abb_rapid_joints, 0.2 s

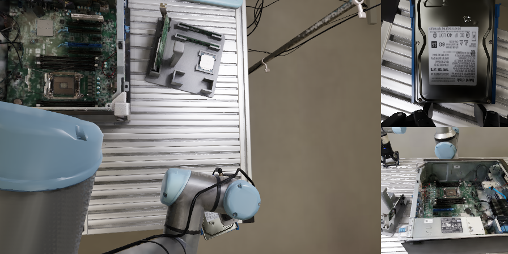R joints -13 -80 136 -146 -89 -120, 410 42 12, 0 0 -100, -96 -28 0, 62. Camera 197 149 867, 20 7 -98, 98 -3 20
MoveAbsJ [-13.1,-79.8,136.3,-146.4,-89.2,-119.6], vmax, fine, tool0;
g_MoveTo 61.6;

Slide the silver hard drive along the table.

MoveAbsJ [-15.1,-79.4,135.6,-146.2,-89.2,-121.2], vmax, fine, tool0;
g_MoveTo 61.9;
